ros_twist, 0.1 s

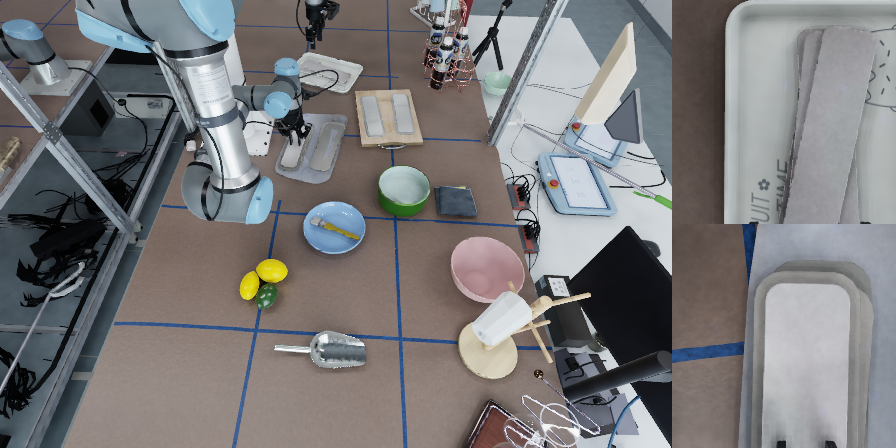R 224 -78 28, 0 0 -100, 99 -13 0, 30. L 267 437 125, 0 0 -100, -34 -94 0, 68. Camera 431 -1119 1007, -3 56 -83, 100 5 0

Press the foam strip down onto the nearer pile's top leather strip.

right_twist: {linear: {x: 0.001, y: 0.004, z: 0.010}, angular: {x: 0.00, y: 0.00, z: 0.00}}
right_gripper: {position: 0.030}
left_twist: {linear: {x: 0.000, y: 0.000, z: 0.000}, angular: {x: 0.00, y: 0.00, z: 0.00}}
left_gripper: {position: 0.068}
